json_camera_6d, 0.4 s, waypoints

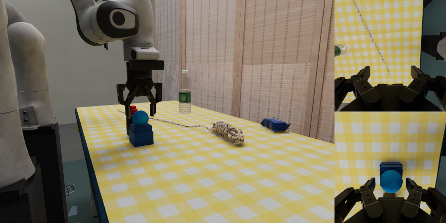R -81 5 683, 1 98 18, -91 8 -40, 64. L -222 -283 991, 4 98 22, -93 12 -35, 85. Camera 227, -1 -98 -19
{"right": {"position": [-0.081, 0.005, 0.683], "rotation": [0.411, 0.164, -0.897, -0.911, 0.084, -0.403], "gripper": 0.064}, "left": {"position": [-0.222, -0.283, 0.991], "rotation": [0.369, 0.186, -0.910, -0.928, 0.121, -0.352], "gripper": 0.085}}

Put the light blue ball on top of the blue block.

{"right": {"position": [-0.083, -0.067, 0.670], "rotation": [0.411, 0.162, -0.897, -0.911, 0.076, -0.404], "gripper": 0.085}, "left": {"position": [-0.222, -0.283, 0.991], "rotation": [0.369, 0.186, -0.910, -0.928, 0.121, -0.352], "gripper": 0.085}}
